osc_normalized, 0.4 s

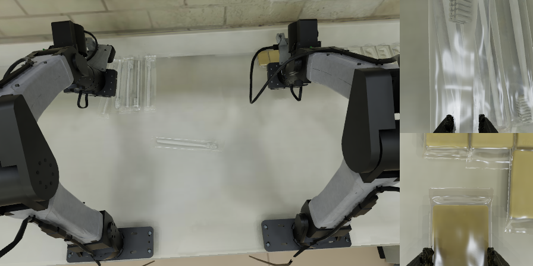R 419 -227 46, 45 3 -89, 3 -100 -2, 34. L 401 247 77, 38 -9 -92, -17 -98 2, 16. Camera -12 7 702, 39 0 -92, -5 -100 -2

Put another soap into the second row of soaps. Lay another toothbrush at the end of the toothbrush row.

[0.062, -0.015, -0.168, -0.005, 0.007, -0.009, 1.00, 0.149, 0.107, -0.094, 0.004, 0.006, 0.155, 1.00]
